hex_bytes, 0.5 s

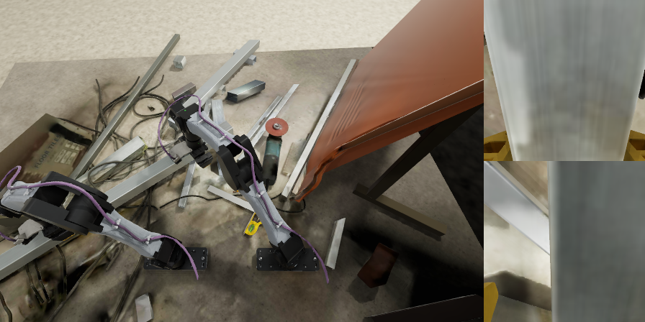R -172 846 543, -8 100 3, -62 -8 78, 90. L -578 849 260, -2 100 -2, -60 1 80, 49. Camera 907, 1 85 52, 100 -1 0

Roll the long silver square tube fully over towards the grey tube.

7AC7757B976881F8150897EE8347FF82F819848DD4
